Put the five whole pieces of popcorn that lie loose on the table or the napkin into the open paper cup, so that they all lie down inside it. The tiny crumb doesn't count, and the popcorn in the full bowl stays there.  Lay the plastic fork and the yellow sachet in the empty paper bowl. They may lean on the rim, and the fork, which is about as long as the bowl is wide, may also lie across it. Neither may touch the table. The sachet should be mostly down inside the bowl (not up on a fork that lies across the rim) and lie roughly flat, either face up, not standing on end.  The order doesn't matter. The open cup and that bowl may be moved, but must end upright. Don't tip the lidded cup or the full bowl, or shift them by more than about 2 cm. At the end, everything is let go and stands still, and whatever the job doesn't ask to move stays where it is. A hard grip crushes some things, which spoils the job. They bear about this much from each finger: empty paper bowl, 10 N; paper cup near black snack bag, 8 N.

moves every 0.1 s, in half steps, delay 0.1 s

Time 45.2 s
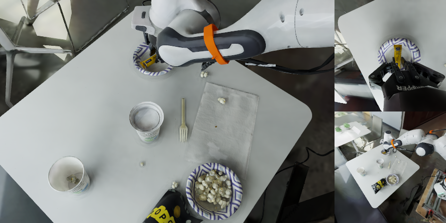C563 R487684396485598516560522423035e590584319

R502496498501504494500
hold
hold
R503504504
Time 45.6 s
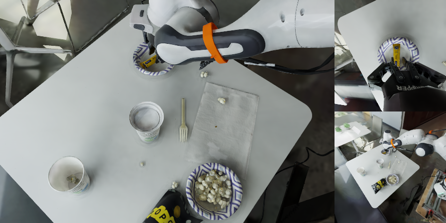C563 R487683395487598516559520422035e590585319

R503504504
R503502504
R503498504
R502496502
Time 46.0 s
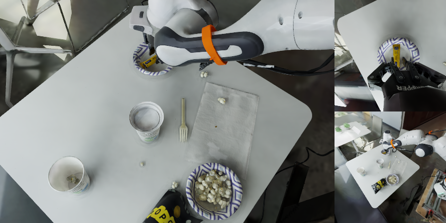C563 R487684395488598516559520422035e589586319

hold
hold
hold
hold
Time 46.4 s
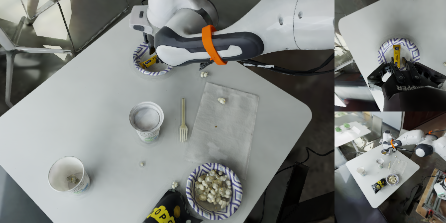C563 R487684396488598517560521422035e589585319

hold
R502474496
R505448495
R528430485494518499500
R554420474488536499500
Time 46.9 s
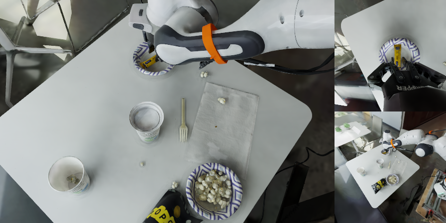C563 R486680397487598518558522422035e590582319

R589436463482554496500
R614452456478564495500
R632470446476570495500
R638482440474574499500
